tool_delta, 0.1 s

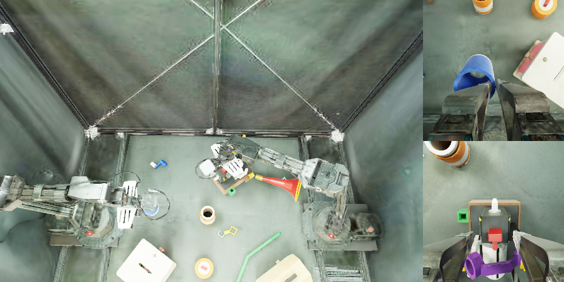R 56 1088 418, -12 99 -8, -58 0 81, 50. L -238 1008 234, 29 96 -1, -1 -1 -100, 4. Camera 1245, 1 89 45, 100 -1 0

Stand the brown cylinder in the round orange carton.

R501501502501500500501 L500500500500500500496
